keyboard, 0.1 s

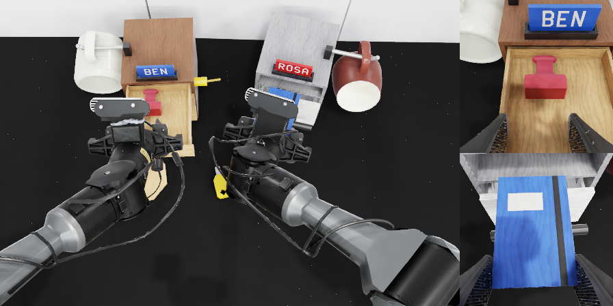R 77 766 379, 23 71 67, 95 0 -32, 58. L -149 735 370, -4 66 75, 100 0 5, 46. Camera 884, 0 92 40, 100 0 0

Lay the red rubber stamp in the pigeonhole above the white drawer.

R> x6
